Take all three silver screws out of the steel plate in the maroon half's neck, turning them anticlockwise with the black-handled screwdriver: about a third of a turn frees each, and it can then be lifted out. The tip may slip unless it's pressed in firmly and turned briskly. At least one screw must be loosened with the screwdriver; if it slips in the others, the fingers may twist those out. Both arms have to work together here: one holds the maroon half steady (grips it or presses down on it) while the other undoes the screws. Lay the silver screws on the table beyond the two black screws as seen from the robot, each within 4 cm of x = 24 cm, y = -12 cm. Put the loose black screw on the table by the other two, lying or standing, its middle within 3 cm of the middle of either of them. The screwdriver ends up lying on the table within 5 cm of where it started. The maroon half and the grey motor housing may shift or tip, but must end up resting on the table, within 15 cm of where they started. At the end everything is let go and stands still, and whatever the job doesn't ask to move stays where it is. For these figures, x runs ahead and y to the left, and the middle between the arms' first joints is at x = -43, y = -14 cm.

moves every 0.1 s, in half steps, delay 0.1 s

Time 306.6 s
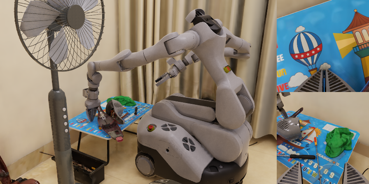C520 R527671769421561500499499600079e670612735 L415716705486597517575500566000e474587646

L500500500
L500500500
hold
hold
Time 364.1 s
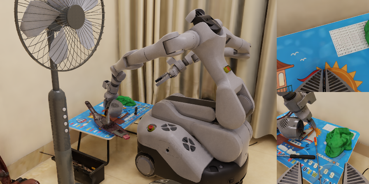C520 R527671769421561500499499600080e670612735 L435716755467589533571501570002e486589664

L507498508
L504498506
L504498506
L504498506
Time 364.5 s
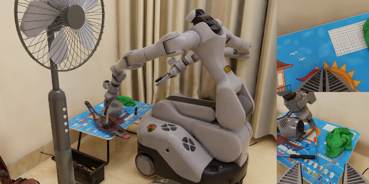C520 R527671769421561500499499600080e670612735 L435716755467589533571500570002e486589664

L502498505
L503498504
hold
hold
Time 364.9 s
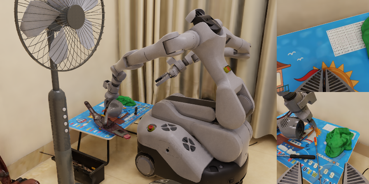C520 R527671769421561500499499600080e670612735 L436716756468589533572500570002e486589664

L496498500
L496498498
hold
hold
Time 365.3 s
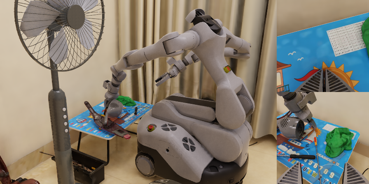C520 R527671769421561500499499600080e670612735 L436716756468589533572500570002e486589664

hold
hold
L497500501
L499500502
L501500503500500500514
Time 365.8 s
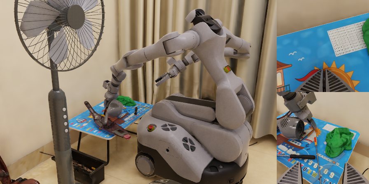C520 R527671769421561500499499600080e670612735 L435716756468589533571500570002e486589664

L502502501500502500514
L500502500500500500509
hold
hold
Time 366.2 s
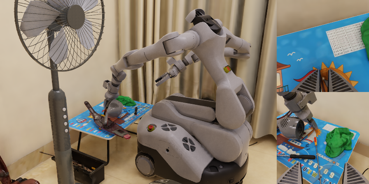C520 R527671769421561500499499600080e670612735 L436716756468589533571500570015e486589664

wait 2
L500498500
L498494499
L498490499
L496488498
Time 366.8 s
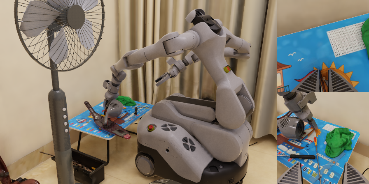C520 R527671769421561500499499600080e670612735 L435715756467588533571500570015e486589664

L496486500
L496486500
L496482500
L496480500
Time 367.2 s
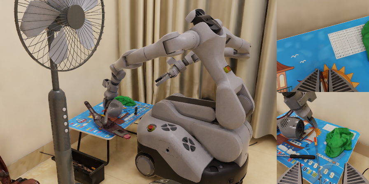C520 R527671769421561500499499600080e670612735 L434713756467588533571500570015e485588663

L495472502
L494468504
L494464504
L494464504
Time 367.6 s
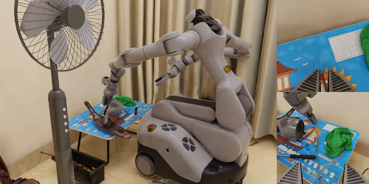C520 R527671769421561500499499600080e670612735 L434708756467589533571500570015e483585662

L496466505
L496470505
L496482503
L499492502
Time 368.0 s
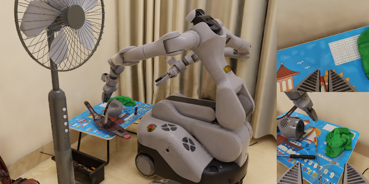C520 R527671769421561500499499600080e670612735 L433703757467588533571500570015e481583661

hold
hold
L498470499504500502540
L496442498506500505540
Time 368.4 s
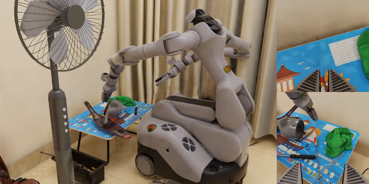C520 R527671769421561500499499600080e670612735 L433701757467588534572500570032e480582658

L486416496510500507528
L484404492510500507509
L477414469509500504500
L475432449506500501500
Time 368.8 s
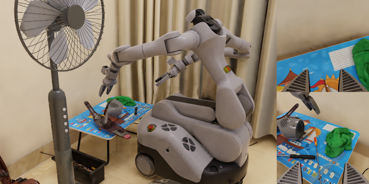C520 R527671769421561500499499600080e670612735 L432686756464585539572499569058e473578647

L471460429504500497500
L473478426503502495500e479496417
L475488426502500492500e486498425
L478498424502500492500
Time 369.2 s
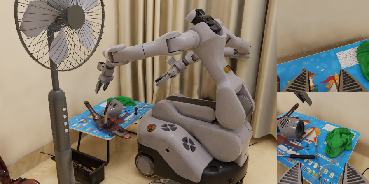C520 R527671769421561500499499600080e670612735 L426678742467585542572495569059e468575630

L481496423502502492500
L480494424501502494500
L482498425501500494500
L486502425501500494500
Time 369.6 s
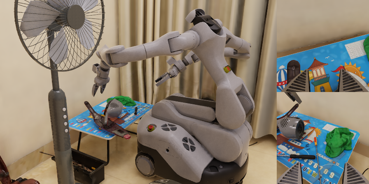C520 R527671769421561500499499600080e670612735 L424677730471586543573490568059e467574619

L489508429501500494500
L494516429501500494500
L499520427501502494500
L501524428
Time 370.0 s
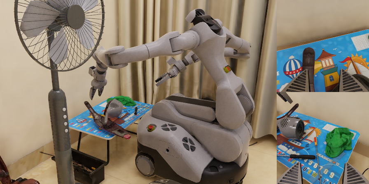C520 R527671769421561500499499600080e670612735 L423679715476586544573486567059e468573606

L500524434500500496500e512512450
L502522448e512512459
L507528452498500495500
L506520463
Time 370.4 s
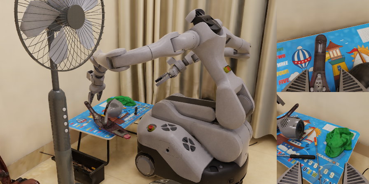C520 R527671769421561500499499600080e670612735 L422682706478587545573484567059e470574599

L502514468
L503512479
L502512486501500498500
L502514490
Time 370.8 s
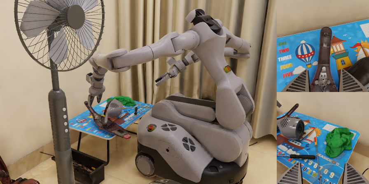C520 R527671769421561500499499600080e670612735 L423684701479587545573483567059e471574596

L501514487
L503514488
L502512490
L502512490499502497500
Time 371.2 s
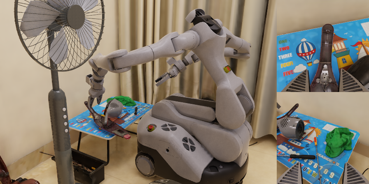C520 R527671769421561500499499600080e670612735 L423686699479587545572483567059e471574595

L502510492
L501508494
L504504497
L504504497
